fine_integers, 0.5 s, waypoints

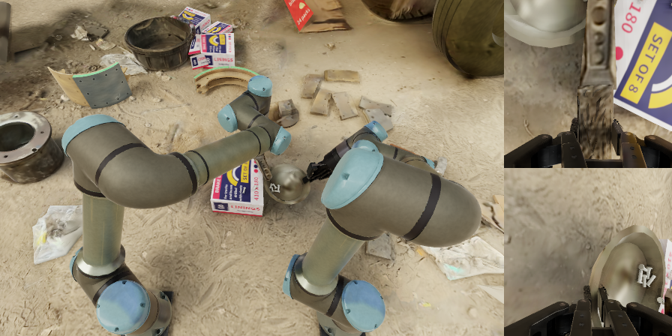R 451 -240 98, -12 60 -79, -16 77 62, 12. L 587 -38 141, 5 2 -100, -35 94 0, 38. Camera -96 1 991, 56 -3 -83, -1 -100 3
45132,-23963,9817,2898,-28977,-9990,1157,58673,-3828,14119,-5545,30348,141,3846

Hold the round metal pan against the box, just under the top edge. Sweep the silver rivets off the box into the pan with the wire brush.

44770,-23989,9972,3752,-28719,-9910,0,58715,-3867,14698,-5545,30331,117,0
